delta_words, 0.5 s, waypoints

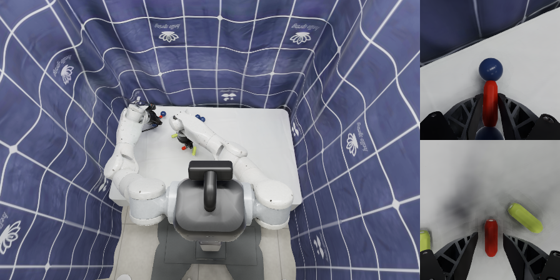R -143 1198 603, 0 100 0, 50 0 -86, 33. L -313 1188 773, 30 83 48, 85 0 -53, 18. Camera 1230, 0 88 47, 100 0 0

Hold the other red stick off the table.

R left 3 down 16 near 3 tipaway 0 close 28 L right 1 down 12 near 1 ccw 1 close 12
